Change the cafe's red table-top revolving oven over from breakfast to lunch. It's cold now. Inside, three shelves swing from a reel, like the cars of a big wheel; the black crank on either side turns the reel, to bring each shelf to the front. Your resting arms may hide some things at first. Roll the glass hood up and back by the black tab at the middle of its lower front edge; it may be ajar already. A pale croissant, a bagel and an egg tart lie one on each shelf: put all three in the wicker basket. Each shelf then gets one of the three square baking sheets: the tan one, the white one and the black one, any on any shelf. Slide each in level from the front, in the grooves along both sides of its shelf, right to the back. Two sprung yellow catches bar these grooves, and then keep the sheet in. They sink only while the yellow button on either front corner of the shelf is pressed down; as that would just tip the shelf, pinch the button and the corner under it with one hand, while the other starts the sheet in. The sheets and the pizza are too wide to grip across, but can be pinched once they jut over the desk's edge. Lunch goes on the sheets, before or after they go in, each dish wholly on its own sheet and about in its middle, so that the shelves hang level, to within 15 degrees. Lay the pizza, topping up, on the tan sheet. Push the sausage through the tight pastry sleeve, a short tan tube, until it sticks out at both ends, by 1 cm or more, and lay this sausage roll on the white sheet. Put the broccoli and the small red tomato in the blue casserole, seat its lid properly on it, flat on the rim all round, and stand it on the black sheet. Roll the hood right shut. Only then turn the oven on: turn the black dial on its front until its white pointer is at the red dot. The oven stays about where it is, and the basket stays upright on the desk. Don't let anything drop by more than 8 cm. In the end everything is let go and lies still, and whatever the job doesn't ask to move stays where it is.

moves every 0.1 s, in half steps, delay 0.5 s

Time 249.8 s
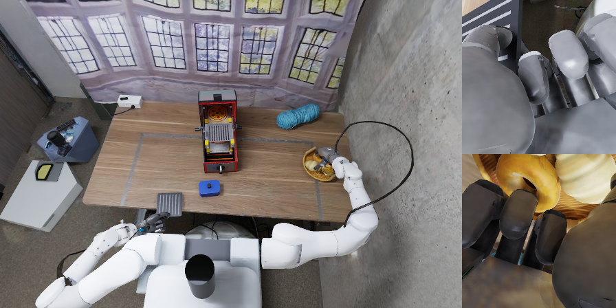C559 R632817432498600499475498403069e623725318 L437833361587510548494599490003e382739259

R434480526491512536500e486526524 L511442513501506498500
R438480527489512535500e485528526 L521448519501508498500
R435480525489514535500 L530452524502508497500
R438482524487514534500 L539458532502508497500
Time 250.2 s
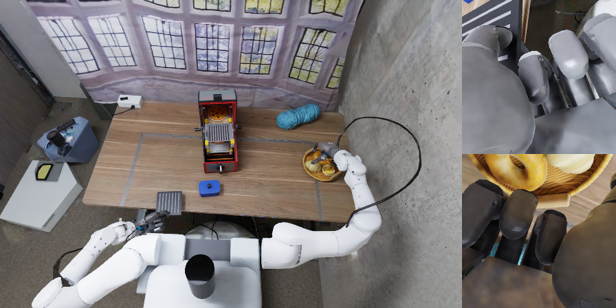C559 R624807435482598496470491405069e623723319 L438825362588508546496599490003e381736259

R433482524484514535500 L543466534501508498500
R433480524483514534500 L549474535502508497500
R434478522484514532500 L554480534502506497500
R433476519482516531500 L556482535501506498500
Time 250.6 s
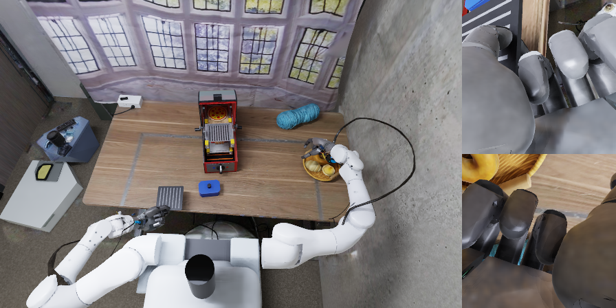C559 R611804440457590492465475410069e620727324 L442815365590506543498599490003e379733262

R433478517480516530500 L556482535502508497500
R428478514480514530500 L555482536502506497500
R427476511480514530500 L555484536501506498500
R428476509479514529500 L557482533
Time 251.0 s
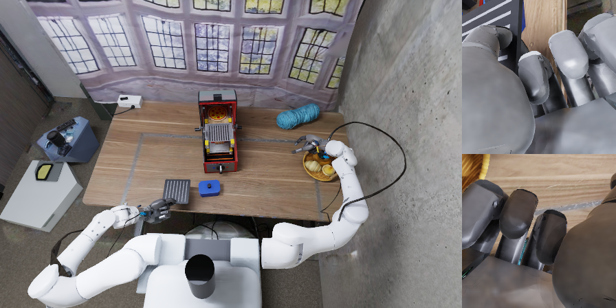C559 R598801443436576487465456418069e617729329 L450810372592505540499599490003e377734270

R429476507479514529500 L555478532e505530544
R426476504479514529495 L557478529e511542537
R427478499477514528495 L562472533500502496500
R428478497476514525500 L560468532
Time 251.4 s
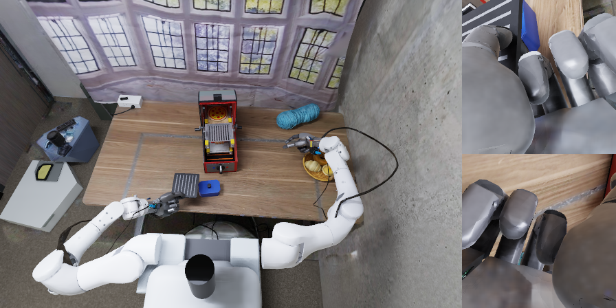C559 R585798445420558485467436430069e615731333 L461807379593503536501599490003e376736281

R426476496476516525500 L556470530502500501500
R425474494474516524495e484518512 L559468525500498500500e518540541
R425478489473514523495e481520512 L563466523500498500500e520542542
R425478489473516523500 L563462523500496500500
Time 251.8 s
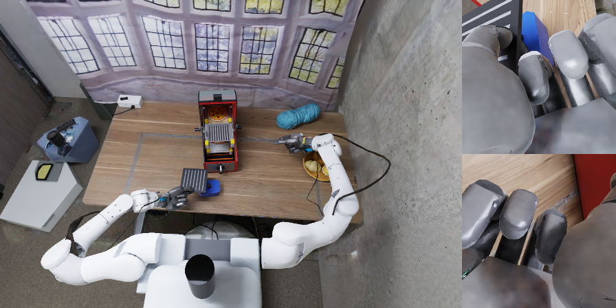C559 R571794445409538487474420446067e612732337 L472803385593503536501599489003e376740290

R425478489472516521500 L561460522499494502500
R425478487472516521495 L562458520499494502500e519520559
R424476488470516520495 L563456518500494500500e508490578
R424480488474514517500 L556462514501496503500
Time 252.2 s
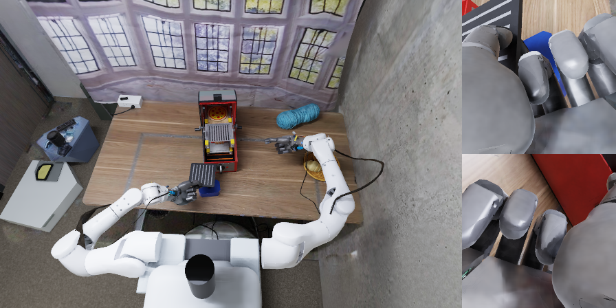C559 R557791444402521493483408465062e609734339 L482799390593505538500599487003e379746299

R423480490478512515500 L551468511498496503500
R441486491484508512500e488504509 L539474509e495436592
R443492495492504509500e499496506 L523480516502500504500
R453504498 L516486521
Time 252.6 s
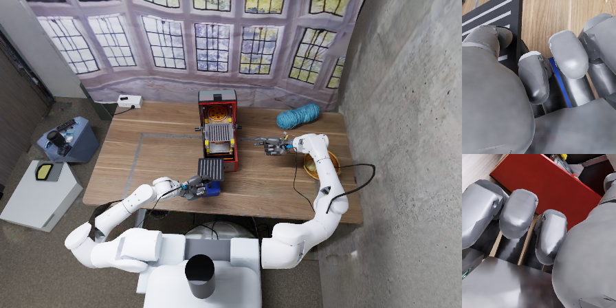C559 R543788441400507503492401488056e605738342 L493792395590507543499599485003e382750310

R448504493 L514488520499498502500e507474543
R464500495 L508494514e502474533
R471500497e505490503 L504494514
R473500498e507484504 L503496511
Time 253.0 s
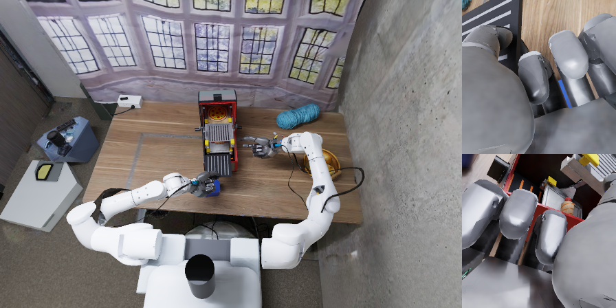C559 R531785440400501509499400499056e601742344 L500788397588509546498599484003e382742325

R474504497 L504496514
R479502497 L504498509
R481498501 L502498508e500480516
R479498500 L502498508e499476518
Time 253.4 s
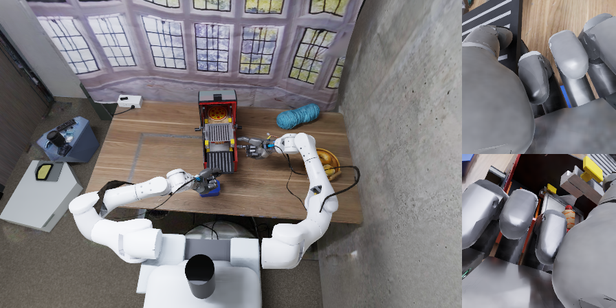C559 R523786439400500509500400500056e600742345 L502786400588510547497599483003e383738332

R480500498e501490505 L499498509
R479500497e504488505 L499498509
R488500497 L500498507
R493498500 L502498504e501486510
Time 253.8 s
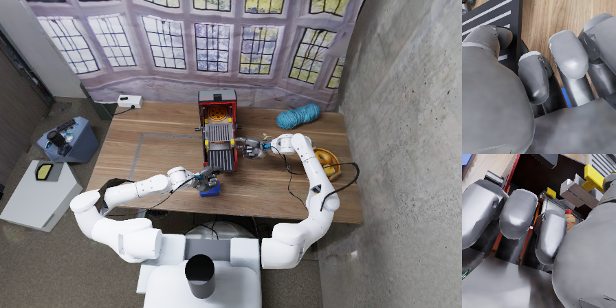C559 R519786439400501509499400500056e601741345 L503786402588510547498599483003e384737334

Le499486509
R499496502
R499496502
R499498502
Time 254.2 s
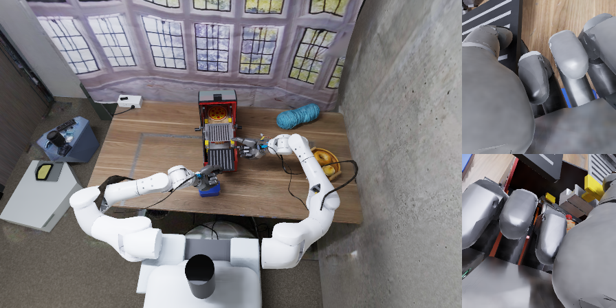C559 R516787438400500509500400500056e601740345 L503785403588510547497599484003e384734336

hold
hold
hold
R499498502498500499460
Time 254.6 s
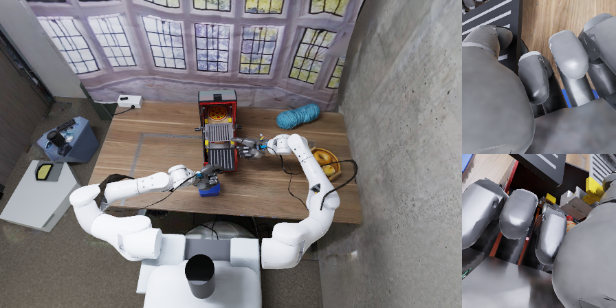C559 R516787438400500509500400500056e601740345 L503785403588510547497599484003e384733337

R499500502498500499460
R500500500500500500474
R500500500499500502479
R500500500499500502479
R500500500500500500479
hold
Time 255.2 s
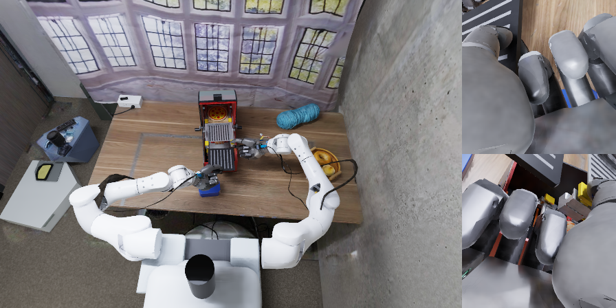C559 R516786438400501508499400500024e601740346 L503785403588510547497599484003e384733337

hold
L497500505499498502500
L497500510
L499498513
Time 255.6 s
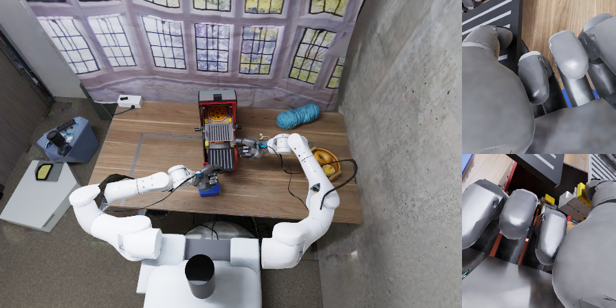C559 R516786438400500508500400500024e601740346 L503785403588510547497599484003e384733337

L499498513
L499496509e501482514
L501496505e502484513
hold
hold
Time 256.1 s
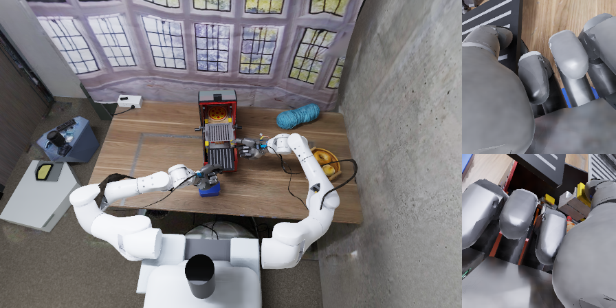C559 R516786438400500508500400500024e601740346 L502786405587511547497598483003e384732337

hold
hold
L499502502499498502500
L499504502
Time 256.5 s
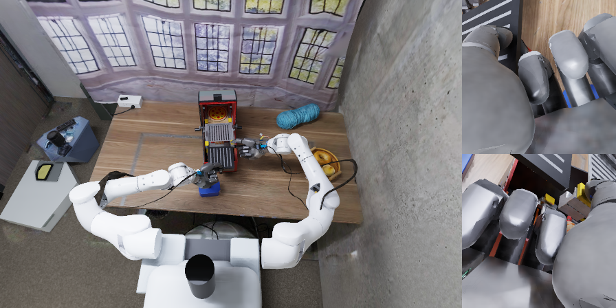C559 R516786438400500508500400500024e601740346 L502785406587511547497599483003e384731339

hold
hold
hold
hold
L498502508499500497500
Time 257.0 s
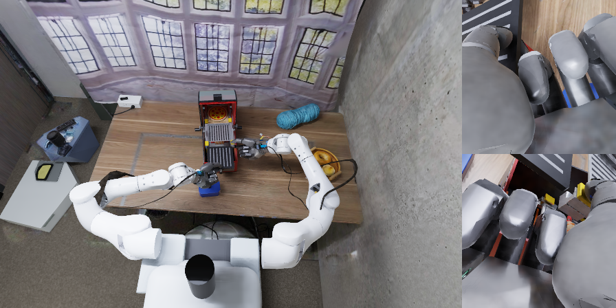C559 R516786438400500508500400500024e601740346 L502785406587512548496598483003e384731339

L497502512
L495502513
L496500514
L496498519e502480513
L494498522e501476514
L492496521
